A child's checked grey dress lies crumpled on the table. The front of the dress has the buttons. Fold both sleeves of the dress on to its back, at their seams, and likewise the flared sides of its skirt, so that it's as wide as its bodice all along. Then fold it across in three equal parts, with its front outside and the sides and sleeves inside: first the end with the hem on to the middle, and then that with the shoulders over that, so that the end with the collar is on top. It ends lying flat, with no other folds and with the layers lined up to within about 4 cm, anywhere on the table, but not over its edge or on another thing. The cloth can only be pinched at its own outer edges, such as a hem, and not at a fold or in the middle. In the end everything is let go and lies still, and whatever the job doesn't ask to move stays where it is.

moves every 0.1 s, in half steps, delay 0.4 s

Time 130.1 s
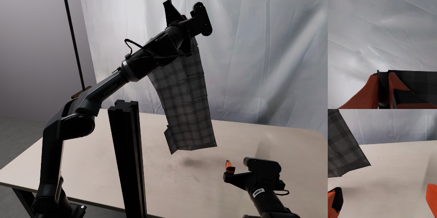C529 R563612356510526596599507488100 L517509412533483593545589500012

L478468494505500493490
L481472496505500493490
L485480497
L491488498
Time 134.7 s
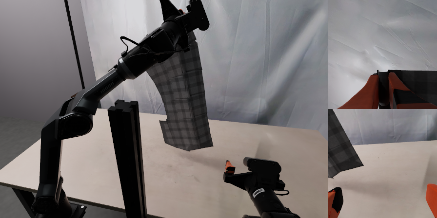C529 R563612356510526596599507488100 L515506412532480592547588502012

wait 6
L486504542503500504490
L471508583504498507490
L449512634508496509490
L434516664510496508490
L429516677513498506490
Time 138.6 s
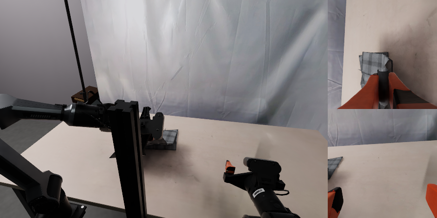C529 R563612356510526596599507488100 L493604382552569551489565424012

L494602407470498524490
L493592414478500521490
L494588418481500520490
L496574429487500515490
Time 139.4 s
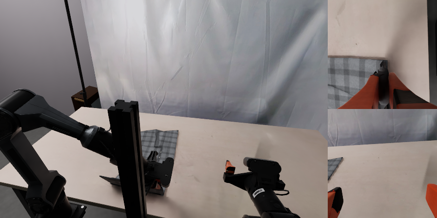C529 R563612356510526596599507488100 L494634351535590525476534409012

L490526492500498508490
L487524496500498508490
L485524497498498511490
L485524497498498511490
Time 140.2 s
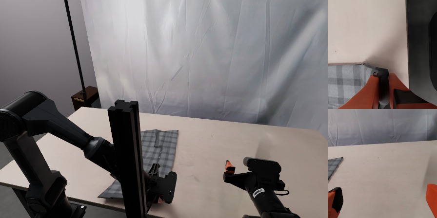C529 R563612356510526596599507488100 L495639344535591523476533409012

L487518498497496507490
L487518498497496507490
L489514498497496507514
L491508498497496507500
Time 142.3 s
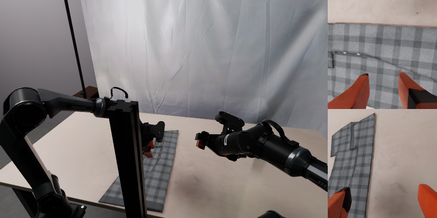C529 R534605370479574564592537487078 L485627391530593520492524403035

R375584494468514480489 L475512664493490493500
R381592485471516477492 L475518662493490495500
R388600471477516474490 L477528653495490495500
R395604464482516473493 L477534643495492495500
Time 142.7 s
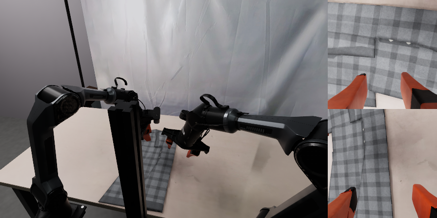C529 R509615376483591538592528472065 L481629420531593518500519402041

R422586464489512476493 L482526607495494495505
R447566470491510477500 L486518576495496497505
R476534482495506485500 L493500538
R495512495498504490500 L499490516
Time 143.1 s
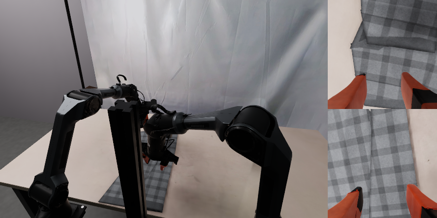C529 R487632373497597523592512463051 L477636448531593517509515402042

R504500501 L501484504
R505498503 L498482502
R507498503 L498484502
R507498503 L498484502
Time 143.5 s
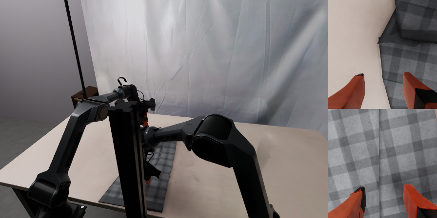C529 R478643367508598518591501459045 L475642460531594515511512401046

R504498501 L498486502
L498488502
L500490502
L502492502
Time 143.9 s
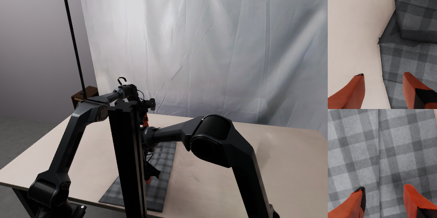C529 R478643368509598518591500458045 L475641460531594515511512401046

L502492500
L500496500
hold
hold
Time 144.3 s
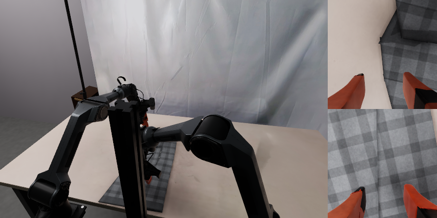C529 R478643368510598518591499458045 L475641461532594515512512401046

hold
hold
R500518502500502500484
R503534504500502500484
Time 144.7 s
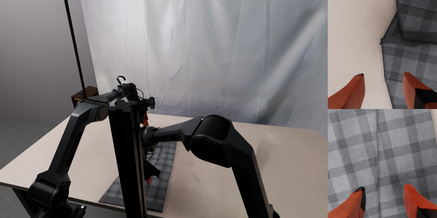C529 R478643368510598518591499458045 L475640461532593515512512401046

R501544504500502502492
R503542504
R503534504
R505530503
R505526503
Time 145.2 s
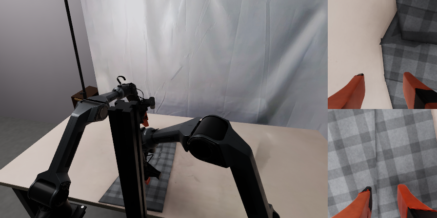C529 R478645368511598518590498457030 L475640461532593515512512401046

R505528503
R505530503
R505530503
R507528503
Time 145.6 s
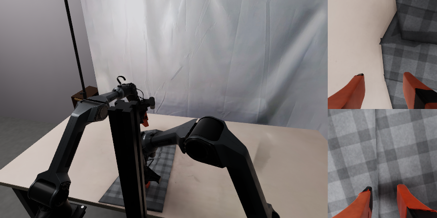C529 R478650368510598518590499457029 L475640461532593515512512401046

R506524501
R508524498
R512524498
R511524496497502496470
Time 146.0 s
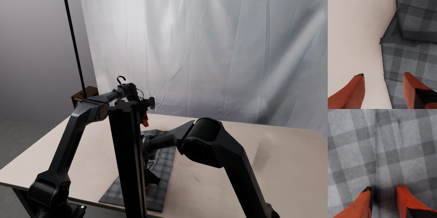C529 R478653369510598519590499457029 L475640461532593515512512401046

R513524495497502496470
R513526493497502496485
R513524493495502497488
R513522493495502497489
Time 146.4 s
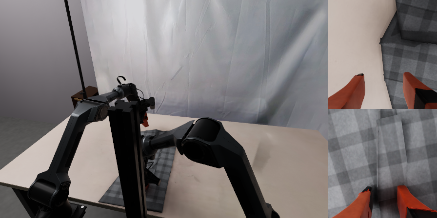C529 R477653369508598520591501458022 L475640461532593515512512401046

R513522493495502497489
R513522493495502497490
R513522493495502497490
R513522493495502497490
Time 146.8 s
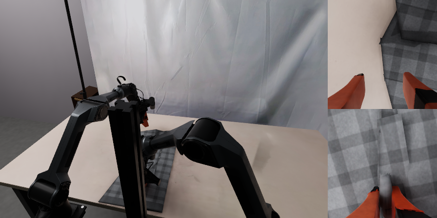C529 R477653370508597521590502457012 L475640461532593515512512401046

R513522493495502495490
R500500500500500500490
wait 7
R502480500493498504490
R504456497485496509490
R512420498481492516490
R518388497478490523490
R541370492484484534490
R564368485490480543490
R599396474499476547490
R621424470505476548490
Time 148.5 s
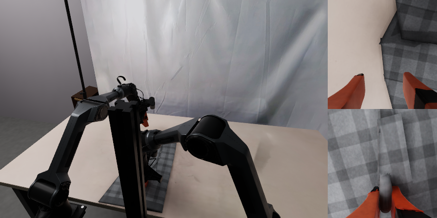C529 R479648369504599512591502459012 L475640461532593515512512401046

R630464468512478549490
R631490470516478550490
R619526475522482549490
R606548479526484548490
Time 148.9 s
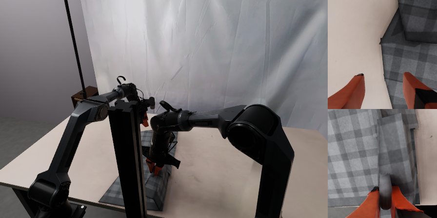C529 R492630366482598504592518466012 L475640461532593515512512401046

R579554489526488540490
R556552497526490530490
R535540503522492520490
R525532505517494513490
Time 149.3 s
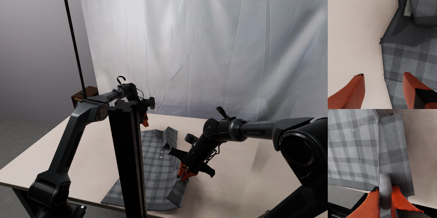C529 R515632359456590504587543475012 L475640461532593515512512401046

R513516506512496508490
R505504505507498505490
R501498504
hold
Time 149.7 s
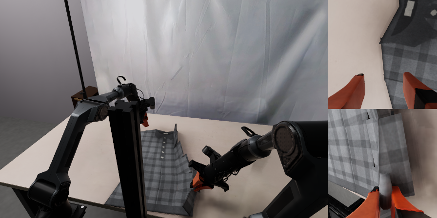C529 R525641357442581510579559484012 L475640461532593515512512401046

R500496502
R498496502
R498496500
R498496498
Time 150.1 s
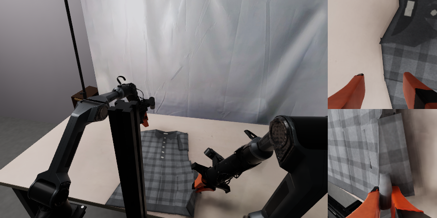C529 R526643357440579512578561487012 L475640461532593515512512401046

hold
hold
hold
hold
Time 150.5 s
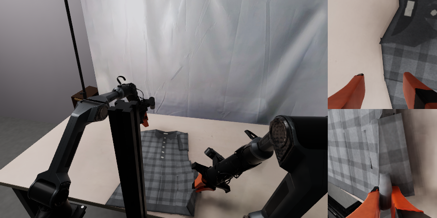C529 R526643358440579512578561487012 L475640461532593515512512401046

hold
R504506501502502512490 L505506495498496498500
R508512498503504526490 L510512488496494499500
R512518498503504536507 L513516485496492499500
R512520498502504540500 L515514485494490499500
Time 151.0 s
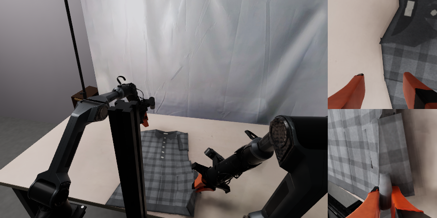C529 R526642357439579512578562487012 L475640461532593515512512401046

R508514498501502524524 L516508489496494499500
R506508497500500508524 L513502493
R519508492492500481517 L507502496
R534510487486500462506 L507502496
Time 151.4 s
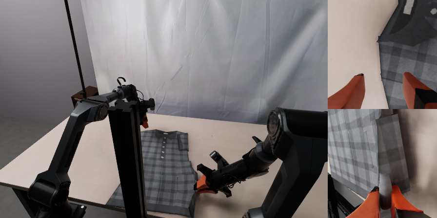C529 R528644357429569515568572485012 L475642459532594515515510402046

R540488486488500462500 L507502496
R539462492492500471500 L507502496
R521442543507484474500 L506502497
R502434591519468474500 L504502497
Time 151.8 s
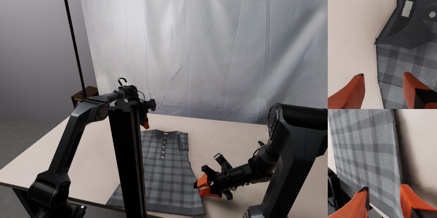C529 R530645357428568516566574484038 L476642459532594514516509402046

R490442635530454468500
R483452652536446466500
R481472661538444464500
R482484667539442462500
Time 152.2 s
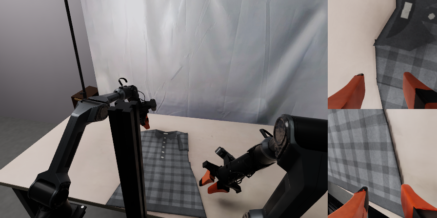C529 R535639359440579513578561487039 L477642458532594514516509402046

R481494671541440461500
R481498675543440461500
R481502675545438461500
R481506673545438461500
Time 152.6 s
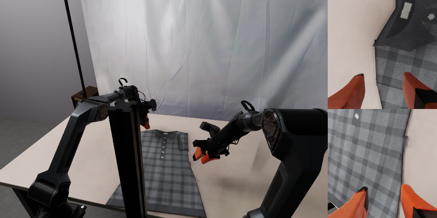C529 R532631385451586513586545524039 L477642458532594514517509402046

R478512669543438461505
R478518667543440461505
R478530657540444464500
R480538647538448466500
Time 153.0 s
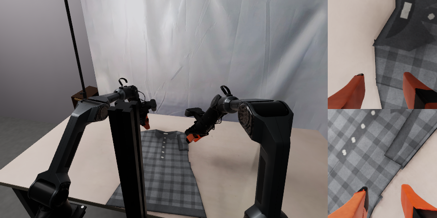C529 R529631414464591520578518560039 L477642458532594514517509402046

R483534611530460474500
R485528580522470479500
R488514545514482487500
R492502524509492492500
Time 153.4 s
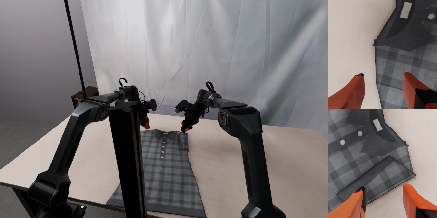C529 R526635441473591530554488584044 L477643458532594514517509402046

R492496512506496497500
R492496510
R491496508
R491498508
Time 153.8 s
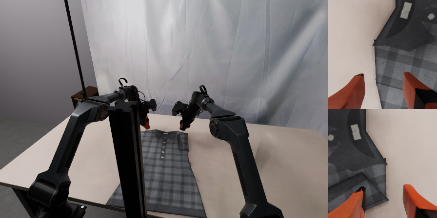C529 R525641452477591535538475589044 L477643458532594514517509402046

R493498507
R497498507
R499498504
hold
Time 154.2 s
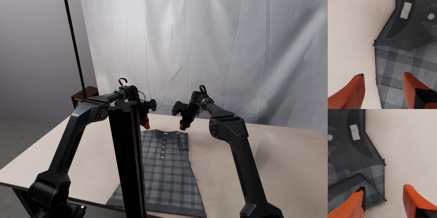C529 R525640453477591535537474589044 L477643458532594514517509402046

hold
hold
hold
hold
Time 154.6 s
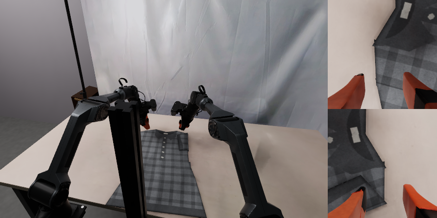C529 R524640453477590536536473589044 L477643458532594514517509402046

hold
R499522506498502500485 L504518509500498500484
R498540513498504500485 L507536517500498500484
R498544513500504500493 L507538517500498500492
R500542510 L505540513
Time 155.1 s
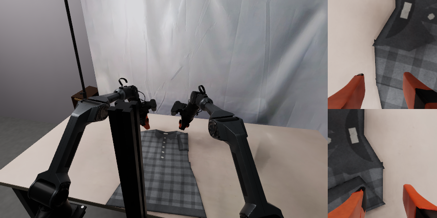C529 R524640454477590537536473589044 L477643458532594514517509402046

R500534508500504500500 L504534511500498500500
R499536504 L504530511
R500538500498504500500 L504528509502498498500
R500532500 L504522507
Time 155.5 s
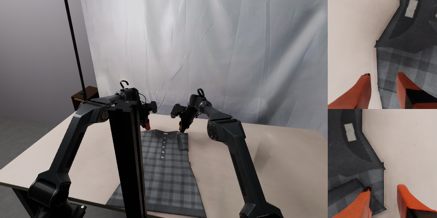C529 R524646455478590537537473589030 L477647460531594514517509402032

R500532500 L503524504
R500532498 L500528502
R499534496 L498532500
R497534496 L498530498
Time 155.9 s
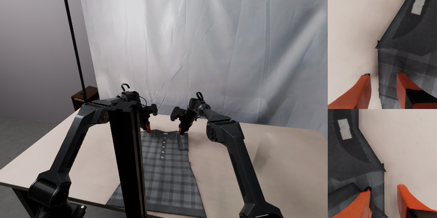C529 R524650456478590538538472588030 L478651461532594515519509402031

R497536494 L498524498
R498534492494502501470 L497524496498500502469
R498536490494502501470 L495524497498500502469
R498532490494502501485 L493524497499500504484
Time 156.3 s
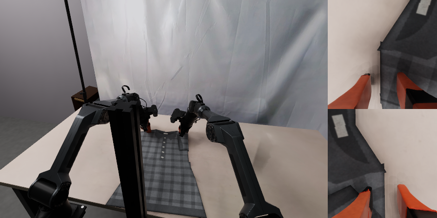C529 R524653457479590539538471588030 L478653462533593516520510402032

R499530486492500502489 L495524495497502505489
R501530485492500500489 L495524495497502505489
R501530485492500500489 L495522495497502505489
R499530486492500502490 L495520495
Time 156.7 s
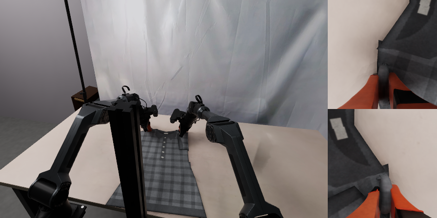C529 R524653458479589541539469587011 L479653462533593517520510403012

R499530486492500500490 L495520495
R499528486492500500490 L497516494
R499528486492500500490 L495516495
R500500500500500500490 L500500500500500500490
hold
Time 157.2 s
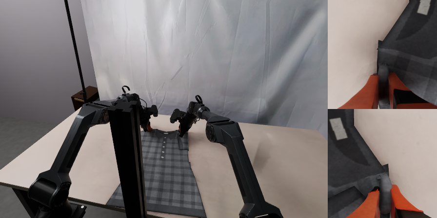C529 R524653458478589541539469587011 L479653462533593517520511403012

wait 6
R499478494498498509490 L499476496498504492490
R500452490496494519490 L500452492497506484490
R500414478499490527490 L501412484504512477490
R505374473508488531490 L504374479513516471490
R508342466528486527490 L509338476540520476490
R510328457543484520490 L511322475562520482490
R514330444551492508490 L511322465569514487490
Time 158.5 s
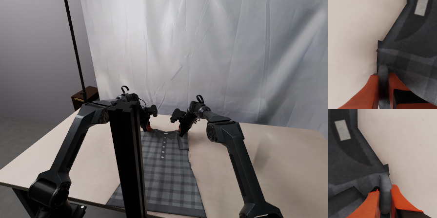C529 R523652456473588538539473588011 L479652461536592515518509402012

R516334436551500500490 L513326453567510489490
R518338425549508492490 L514330438557506489490
R517340419547514489490 L510332429553502488490
R514340414544516487490 L508334425548498486490
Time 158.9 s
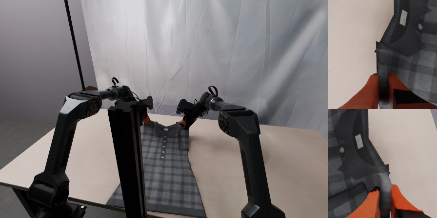C529 R524632449459579545535469588011 L479633455548584526508525403012

R513344410544516485490 L505334424548498486490
R515344409544514487490 L503334422546498487490
R515344411545514489490 L501332420546498485490
R514342414547510493490 L496332419544496483490
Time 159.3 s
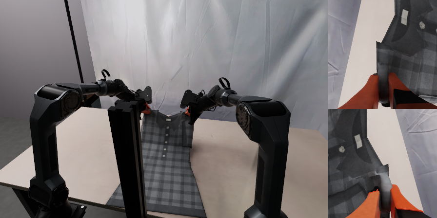C529 R527608436464568564536447577011 L481609444552571547505552415012

R514338414550508496490 L494330420543496481490
R514338414551504498490 L492330418543496479490
R513338412551504498490 L492330418543496479490
R512344424548504497490 L490334429543496479490
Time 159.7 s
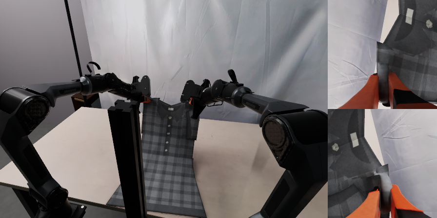C529 R528585420474554580535428560011 L482586430556556561507571429012

R512348435546504497490 L490336441541496480490
R513360471538504499490 L491342475539494482490
R512364498535504499490 L494350499537494482490
R513374512529504500490 L492364514533494483490
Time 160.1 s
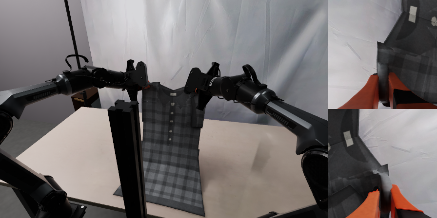C529 R530561407477533592533414539011 L483563417559538572512584446012

R512386520524504497490 L496374521530494486490
R514422520516504497490 L497406517522496488490
R513450514510504500490 L494432511515498491490
R521422555518504498490 L501404555520496488490
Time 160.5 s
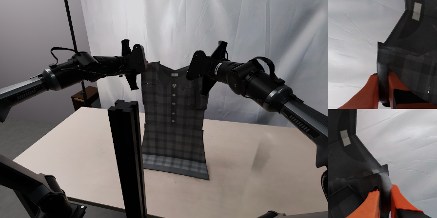C529 R530541403478514597531407521011 L483543414559519579517592465012

R530380600528506497490 L509362600530494488490
R540382641534506495490 L520366641538496484490
R543406657532504498490 L525392658538496484490
R545442668528502499490 L527428668536496485490
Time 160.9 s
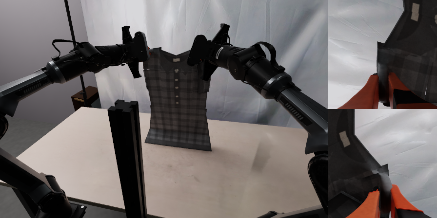C529 R531530407480507598530405513011 L485532419558510581520595474012

R546462672526502497490 L525450670534496485490
R538470623522502498490 L513458620526498489490
R528474572516502499490 L499458567518498490490
R511522504494496503490 L485502499495504497490
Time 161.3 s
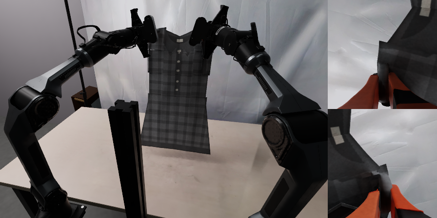C529 R536516433482495598527404500011 L491518444556495583524596490012

R506516476493494505490 L478500472491506496490
R499552455483492505490 L474540450476510501490
R496576429471488510490 L467566427467512500490
R494604405457486510490 L463594405460514504490
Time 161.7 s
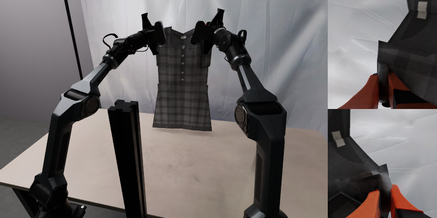C529 R541519456483489598525403494011 L497521467555487582526597498012

R490618396449482512490 L463606397458516506490
R485624395443480513490 L465610397456516507490
R482610385457482510490 L465594387466514505490
R478592376469486508490 L466576376474512501490
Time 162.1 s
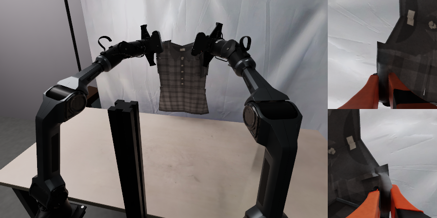C529 R540535449477506597528405513011 L495537460560506579520595478012

R477576370481490506490 L464560370482512500490
R474566369487490505490 L466552368485510499490
R472564369489490504490 L472552367486512501490
R471564371490492502490 L474556367486510501490
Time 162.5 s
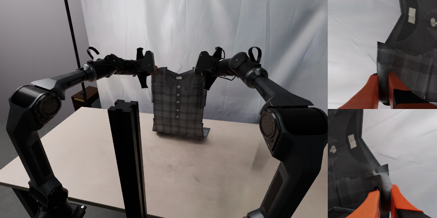C529 R537559431466534588530416544011 L490561442565530570510587452012

R471570375488492502490 L473560371484510501490
R472574379484492503490 L473566373478510500490
R475582385478490504490 L475574381472512503490
R476588387473490505490 L477582382467514507490
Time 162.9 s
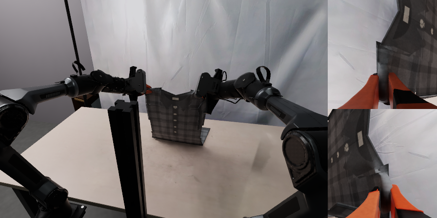C529 R533574409461545581528422556011 L484576421568541561504581442012

R473594385469488506490 L477588384463514509490
R471598383465488507490 L477590382461514510490
R472598389466488505490 L478588388463514509490
R475596393466488505490 L479586392465512509490
